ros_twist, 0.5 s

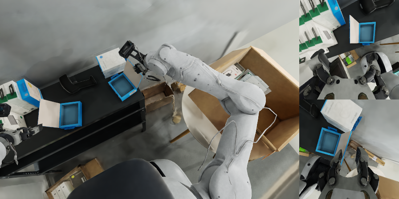R 591 -256 140, 59 20 -78, 45 -89 11, 43. L 516 275 211, 57 -12 -81, -37 -92 -12, 119. Camera 165 -83 862, 31 -18 -94, -49 -87 0

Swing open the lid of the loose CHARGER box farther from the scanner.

right_twist: {linear: {x: -0.013, y: -0.004, z: 0.018}, angular: {x: 0.00, y: 0.00, z: 0.00}}
right_gripper: {position: 0.042}
left_twist: {linear: {x: 0.000, y: 0.000, z: 0.001}, angular: {x: 0.00, y: 0.00, z: 0.00}}
left_gripper: {position: 0.120}
